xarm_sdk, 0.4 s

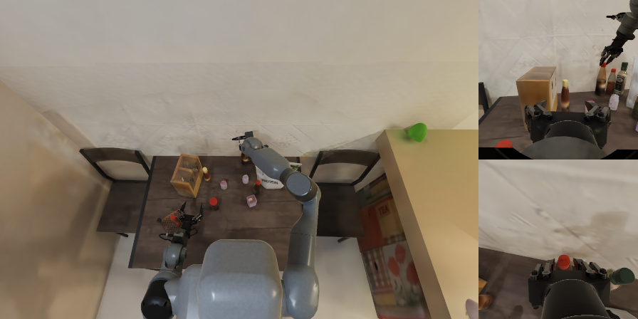R 778 -45 200, 53 12 -84, 22 -98 0, 44. L 414 229 204, 95 -11 -29, -12 -99 -1, 89. Camera 34 -47 1394, 48 3 -88, 2 -100 -2
right.set_servo_cartesian([778.3, -45.1, 199.7, 179.8, -33.0, 12.9])
right.set_gripper_position(415)
left.set_servo_cartesian([413.8, 229.1, 203.7, -177.7, -73.3, -9.1])
left.set_gripper_position(850)

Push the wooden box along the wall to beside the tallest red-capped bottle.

right.set_servo_cartesian([757.5, -50.0, 231.0, 179.8, -32.9, 12.9])
right.set_gripper_position(423)
left.set_servo_cartesian([423.4, 239.6, 216.3, -178.3, -66.5, -6.3])
